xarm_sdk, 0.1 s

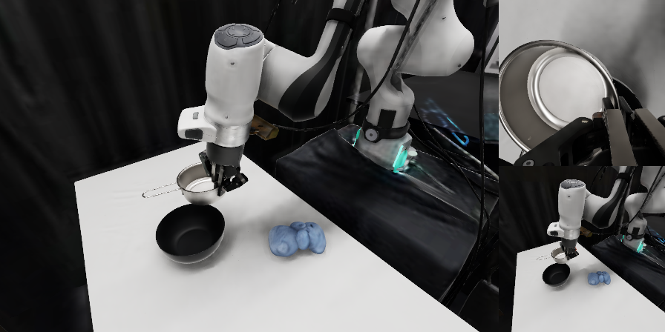R 544 -61 163, 7 -24 -97, -30 92 -25, 6. Camera 723 355 533, -44 -70 -56, -83 55 -3
arm.set_servo_cartesian([544.2, -60.7, 163.3, -165.4, -0.5, -162.3])
arm.set_gripper_position(65)

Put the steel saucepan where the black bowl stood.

arm.set_servo_cartesian([558.0, -15.3, 167.8, -165.0, -0.2, -162.5])
arm.set_gripper_position(2)
